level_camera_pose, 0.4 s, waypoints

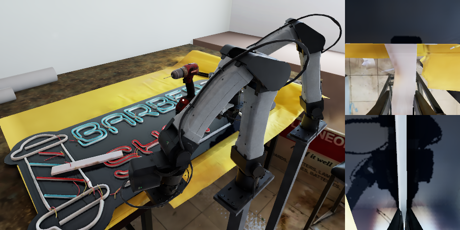R 250 527 818, 6 100 -2, -66 5 75, 6. L -34 550 437, -20 94 26, 75 -3 66, 23. Camera 571, 0 52 85, 100 0 0
R563632455506600498434505575006 L492637359480594526575497566023

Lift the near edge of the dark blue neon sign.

R562629455504600497434505575000 L486638363479595524575500566000
